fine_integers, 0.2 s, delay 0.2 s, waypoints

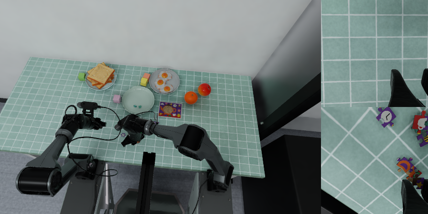R 142 91 39, 1 0 -100, 69 -73 0, 17. L 194 299 82, 35 0 -94, -1 -100 0, 29. Camera -153 -37 979, 46 3 -89, 9 -100 2
14211,9142,3890,-29176,-11610,-113,1735,19417,29920,8222,-30922,209,-5522,2897

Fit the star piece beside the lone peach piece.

14190,9295,4284,-29165,-11658,-119,1548,19408,29925,8127,-31006,406,-5443,3000
